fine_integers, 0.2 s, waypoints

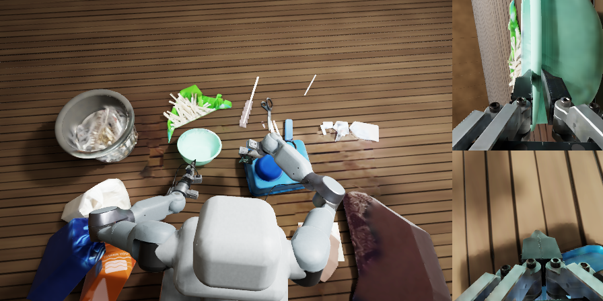R 478 -32 152, -8 46 -88, 100 -1 -9, 0. L 461 227 155, 89 -16 -42, -41 7 -91, 10. Camera 16 24 1502, 36 2 -93, 8 -100 1
47822,-3243,15199,-19527,-18819,-3842,0,46135,22702,15493,-14044,16736,-10830,1018

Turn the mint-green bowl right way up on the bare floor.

47789,-3287,15101,-19552,-18812,-3833,0,44556,23572,12993,-14237,17091,-10444,0
